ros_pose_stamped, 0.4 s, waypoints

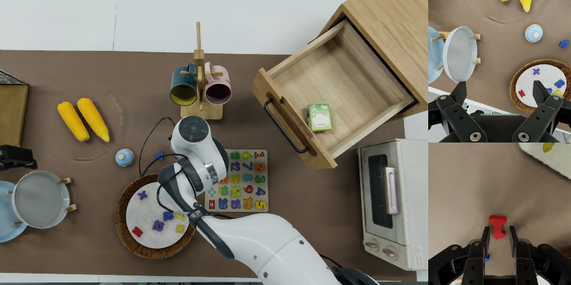R 552 110 16, -11 23 -97, -90 -43 0, 30. L 489 418 355, -10 1 -100, 35 -94 -4, 87. Camera 481 -15 859, 15 0 -99, 1 -100 0
right_pose: {position: {x: 0.5523, y: 0.1103, z: 0.0156}, orientation: {x: -0.837, y: 0.531, z: 0.111, w: 0.069}}
right_gripper: {position: 0.0302}
left_pose: {position: {x: 0.4887, y: 0.4176, z: 0.3546}, orientation: {x: -0.983, y: -0.178, z: 0.048, w: 0.011}}
left_gripper: {position: 0.0870}

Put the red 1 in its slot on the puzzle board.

right_pose: {position: {x: 0.5514, y: 0.1101, z: 0.0160}, orientation: {x: -0.836, y: 0.533, z: 0.111, w: 0.071}}
right_gripper: {position: 0.0001}
left_gripper: {position: 0.0869}
